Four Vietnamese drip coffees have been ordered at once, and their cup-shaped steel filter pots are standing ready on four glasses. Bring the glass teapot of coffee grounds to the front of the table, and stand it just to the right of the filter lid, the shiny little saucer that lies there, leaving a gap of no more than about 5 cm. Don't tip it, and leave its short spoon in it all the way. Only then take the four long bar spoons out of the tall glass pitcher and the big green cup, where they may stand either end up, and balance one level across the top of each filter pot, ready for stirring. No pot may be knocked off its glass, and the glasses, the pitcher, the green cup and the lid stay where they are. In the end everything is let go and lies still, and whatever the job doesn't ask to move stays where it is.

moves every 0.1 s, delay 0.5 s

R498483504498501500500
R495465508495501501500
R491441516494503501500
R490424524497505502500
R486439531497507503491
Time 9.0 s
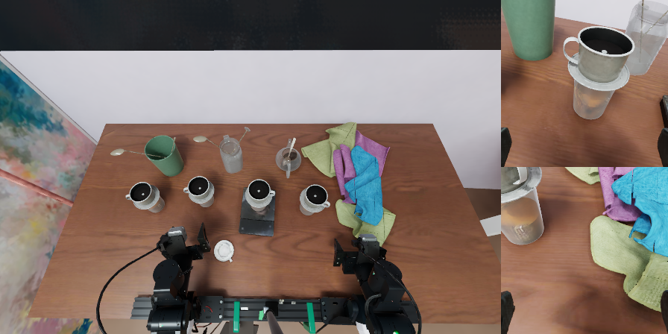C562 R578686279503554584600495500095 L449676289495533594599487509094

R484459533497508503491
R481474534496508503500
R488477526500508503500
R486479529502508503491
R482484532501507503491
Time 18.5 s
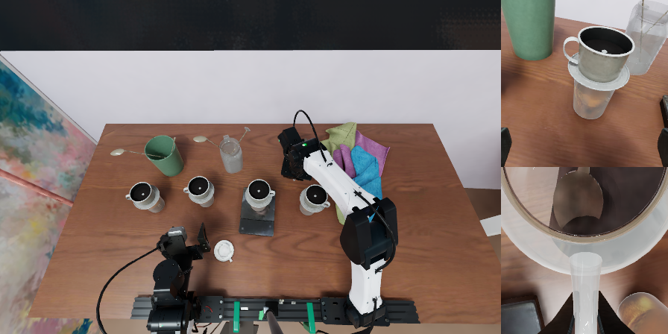C562 R540686338510597523596496473010 L449676289495533594599487509094

R513428475514521501491
R508441489516516502491
R504455500516511503491
R503467505513507502491
R503472505511504501491
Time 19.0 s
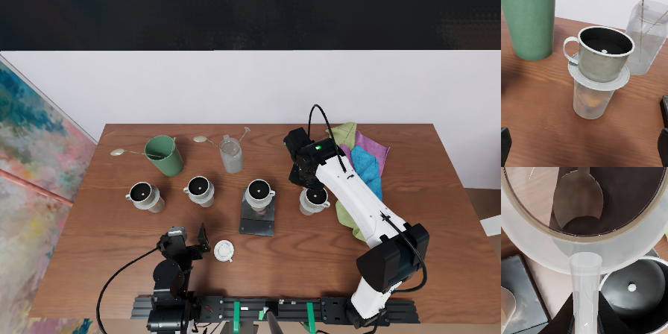C562 R545668321517597517590491458010 L449676289495533594599487509094

R503473505511503501491
R503474504511503501491
R503476503510502500491
R502481502507501500491
R501490502504501500491
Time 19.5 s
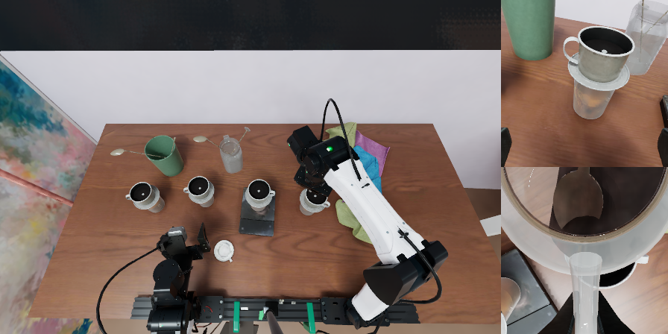C562 R547659315519596518584493446010 L449676289495533594599487509094

hold
R500503499
R500503499
R500503499
R500503499
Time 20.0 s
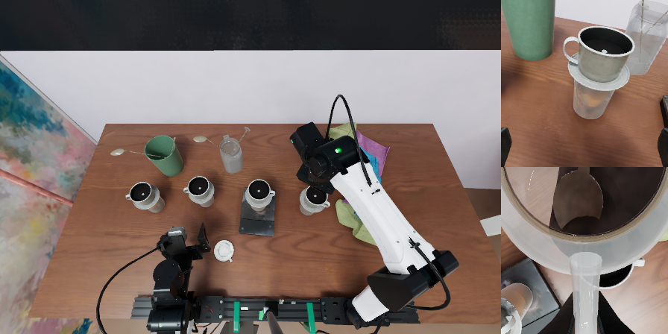C562 R547652316519594527582499443010 L449676289495533594599487509094

R500503499
R500503499
R500503499
R500503499
R500503499
R495503485499493500491
R491502471499487500491
R491499475500487500491
R489494473502485502491
R488497470501483502491
R489500470500483501491
R486499471500481501491
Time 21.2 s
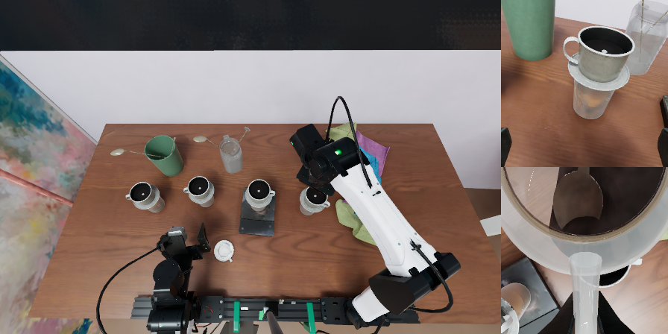C562 R547653314520595526583497445010 L449676289495533594599487509094

R484501470500478501491
R481503470500475501491
R480503472500473502491
R480503475499473502491
R480504476498473501491
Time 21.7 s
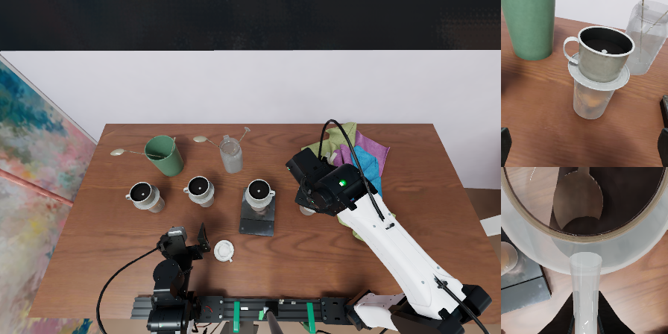C562 R543652301514594530593498462010 L449676289495533594599487509094

R478504476499473501491
R478505476499472501491
R477510474499472501491
R477515473499472501491
R478524472498474501491
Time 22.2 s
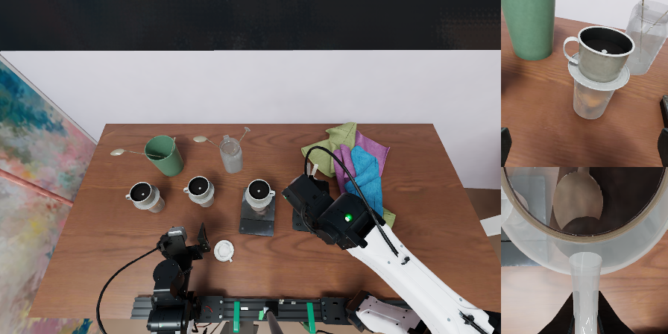C562 R537652289504594533600498492010 L449676289495533594599487509094

R479529473498477501491
R482529475497480501491
R483532477497483501491
R484534478498486502491
R484537477498487502491
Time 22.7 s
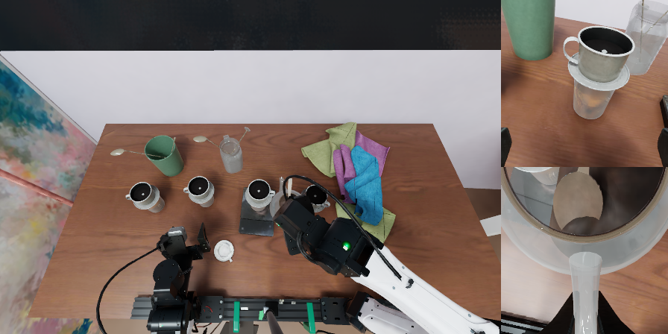C562 R529656279493594533597498526010 L449676289495533594599487509094

R489525483498491501491
R490525484497491501491
R487529484498491502491
R486537480498490501491
R491528484497492500491
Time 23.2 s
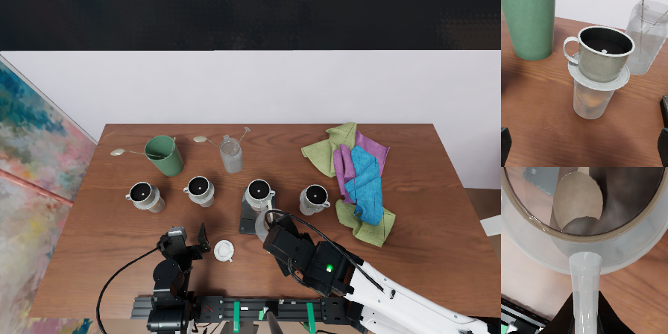C562 R523670270486594531588498547010 L449676289495533594599487509094

R492529486497493500491
R490533487498493500491
R491538485497493499491
R496530488497495497491
R498525492497497498491
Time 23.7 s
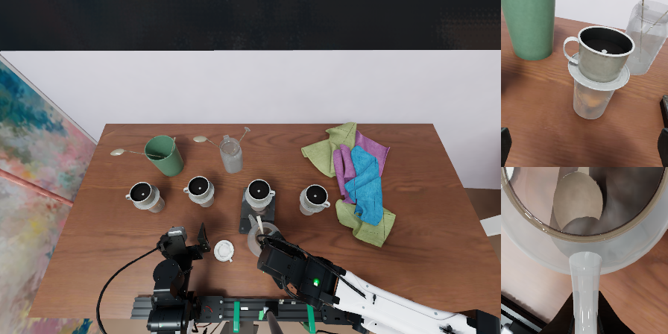C562 R519681264482594529582498557010 L449676289495533594599487509094

R496523495498498500491
R497524496498498499491
R500522495497498498491
R500518496497499499491
R499516496
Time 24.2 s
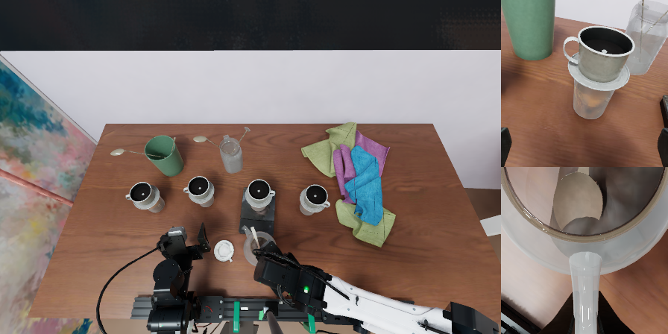C562 R516692260480594527578499562010 L449676289495533594599487509094

R498516496
R499516496497499499491
R499516496497499499491
R499515496
R499512496
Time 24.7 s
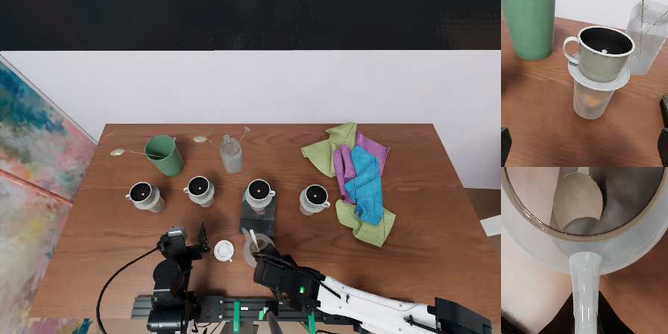C562 R516698260479594527578499563010 L449676289495533594599487509094

R500510496
R499508496
R499507496
R498507496
R498507496
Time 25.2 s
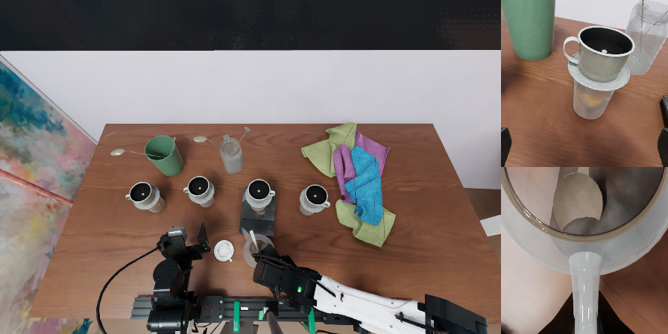C562 R516701260479594527578499563010 L449676289495533594599487509094

R499506496
R500504497
R499502498
hold
hold
hold
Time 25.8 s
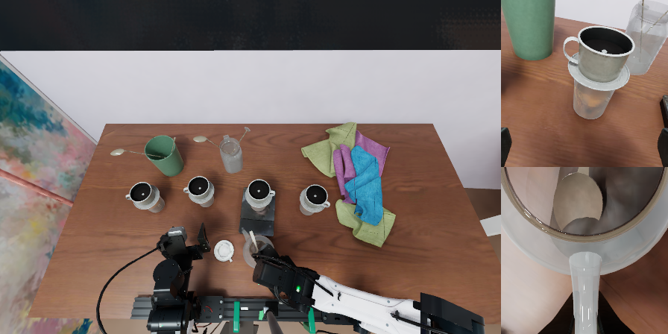C562 R516703259480594526577499563010 L449676289495533594599487509094

hold
R500500500501499500529
R500500500501499500529
R501500500500500499519
R503501500
R503501500
R502501500
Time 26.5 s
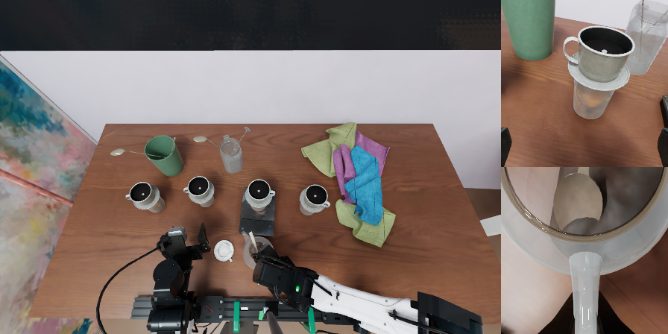C562 R515703259479595525577500564014 L449676289495533594599487509094

R502486502 L494495506501498499500
R502471503 L488490511502495497500
R495466506 L489492511500495497500
R484456513504499508500 L491491511500496496500
R486454515505499506500 L490484513503496496500
R487451518505499506500 L488479514504495495500
R482454527509498508500 L487476515504495495500
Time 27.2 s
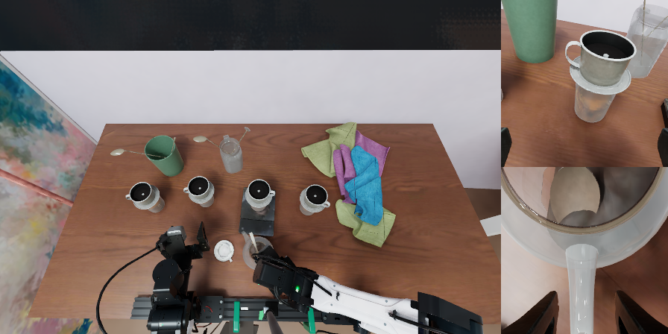C562 R518703258483596523577498564038 L448675290493531595599487511094

R480460533511497509500 L486474517505494494500
R481464537513497508500 L485474518506494494500
R480465539514496508500 L485475518505494494500
R479466540515496507500 L484475518505493494500
R480468540515495506500 L483474519506493495500
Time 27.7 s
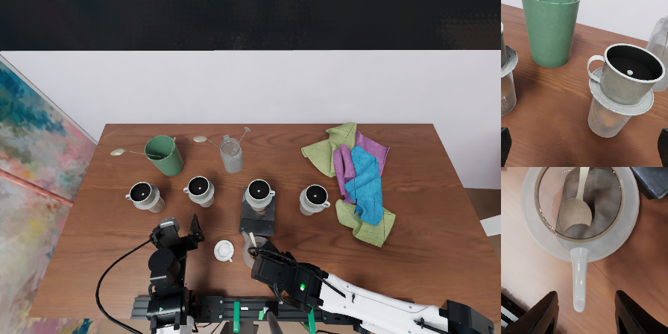C562 R515689261481595526576498565038 L442674295486533593597484520094

R480470541515495505500 L482474519506492495500
R480470541514495505500 L480475519506491495500
R480470540514495505500 L479475519506491495500
R480471541515495505500 L477476520506490495492
R480472541515495506500 L477477520506489495491
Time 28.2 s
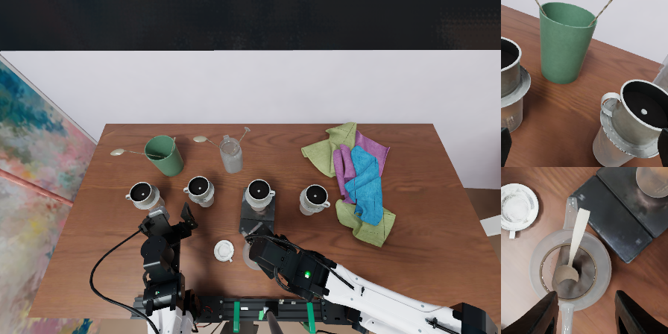C562 R508677274471587539574495567038 L437669302480531593594478527094

R481474541515496505500 L476478520506489495495
R481476542514495505500 L475480519506489495491
R480477542515495505500 L475479520507488495491
R480479542515495505500 L476481520506489495495
R479482540514494505500 L475483520506488495490
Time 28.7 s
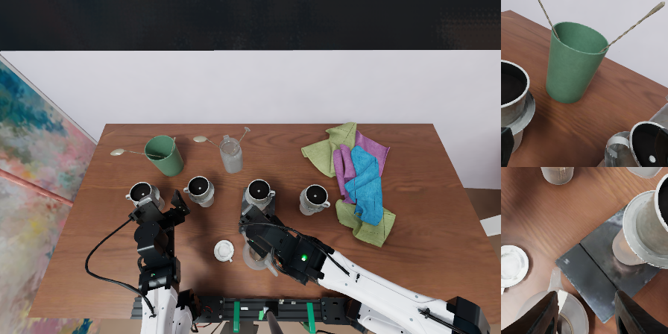C562 R501668289462577552571488570038 L430664310474530592589471535089

R478483541514493506500 L474483520507488495490
R478484540514493506500 L474484519507488495495
R478487540514493506500 L474486519506488495488
R477489540514493505500 L474486520506488495488
R478491539513493505500 L474486520507489495493
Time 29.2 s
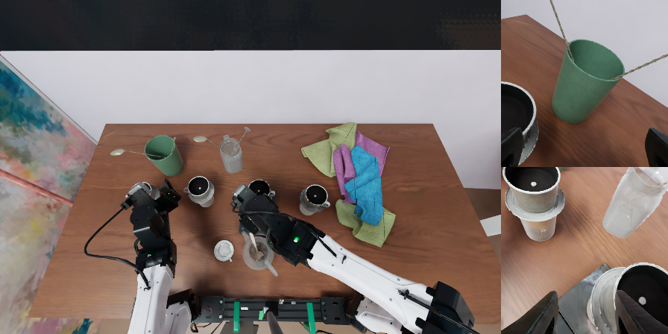C562 R493662306454562564569479569038 L423662318466530589582464544076

R478491539514493505500 L474487519507489495489
R478490537513493506500 L476488517506489496489
R480491534512493505500 L479488515506490496495
R484492527510493504500 L482488512505492497500
R486492522508494503500 L484488510505493498491
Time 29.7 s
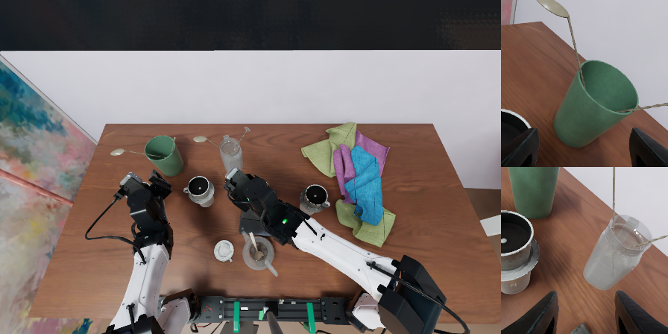C562 R486659323447544572568471568038 L416661326457529585574457552058

R488491519507495503500 L485488509505493499491
R489490517507496504500 L486489509505494499495
R491490516506496504500 L487489508504494499500
R492492514505496503500 L488489508504495499500
R493491513505497503500 L488489507504495499500
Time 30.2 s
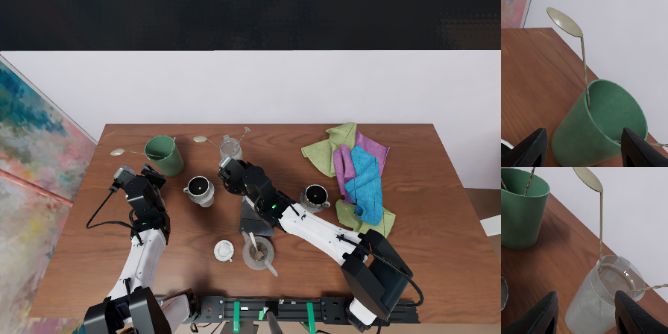C562 R479659336441529575566464566038 L410660332450529582566452557045

R493491513505497503500 L489491507504495499500
R493491513504497503500 L488491506503495499500
R495492512504497503500 L489490506503496500500
R496492510503498503500 L491489505503497500500
R497492507502498503500 L492491503503497500500
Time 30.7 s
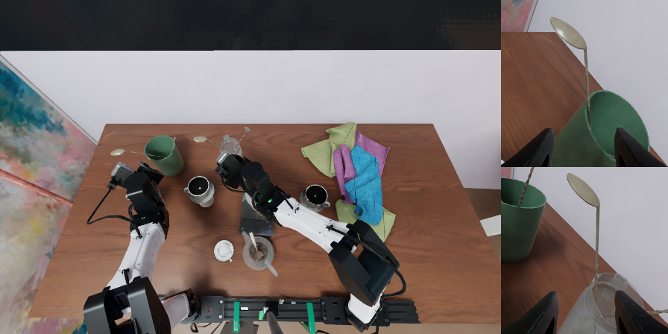C562 R476659341438523575565461566038 L407660334447529580563450559039

R497491506502498502500 L493492503503497500500
R497491506502498502500 L493493503502497500500
R498491506502498502500 L493493503502498500500
R499494504 L494493502
R499498502 L496496501
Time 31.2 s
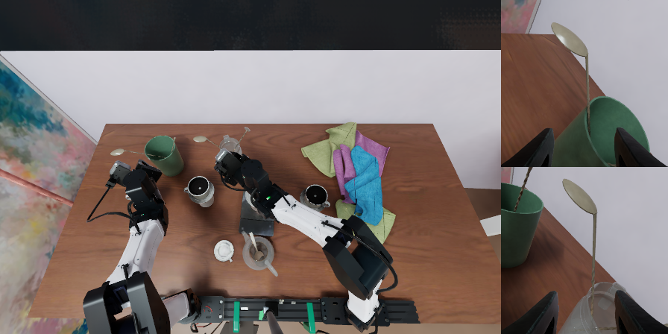C562 R475658344437520575564460565038 L406659336446529579561448560039

L499498501
hold
hold
hold
hold
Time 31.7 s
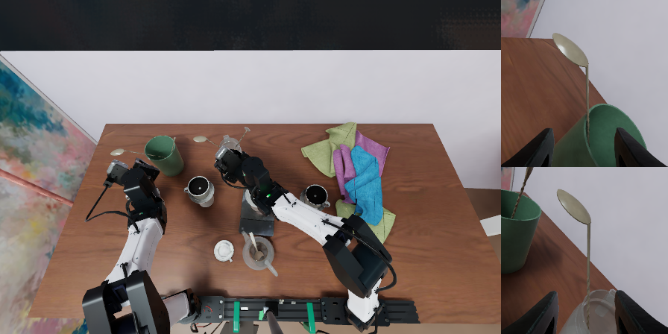C562 R474657345436518574564460566038 L404658336445527579560447560039

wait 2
R491502511 L492504512501499500500
R483504521501500501500 L485508523
R485507518 L486509520501499499500
R487512516 L487509518
R487509515 L488504518
R487506515 L488503519503501499500
